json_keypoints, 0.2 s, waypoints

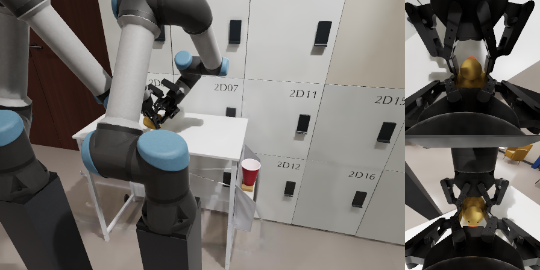R 481 -12 101, -60 48 -63, 53 84 13, 57. L 463 4 79, 34 -8 -94, -55 -83 -13, 64. Camera -460 -460 576, 85 22 -48, 24 -97 -1
{"right": {"points": [553.3, -69.9, 176.9, 460.4, -44.2, 95.9, 501.2, 19.9, 105.6]}, "left": {"points": [422.0, 13.9, 191.3, 440.1, -30.4, 73.4, 486.4, 39.2, 84.6]}}

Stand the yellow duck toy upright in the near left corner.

{"right": {"points": [563.2, -78.9, 188.8, 470.6, -53.5, 107.2, 511.4, 10.6, 116.8]}, "left": {"points": [422.4, 14.6, 191.3, 451.2, -13.8, 76.1, 475.4, 22.9, 81.7]}}
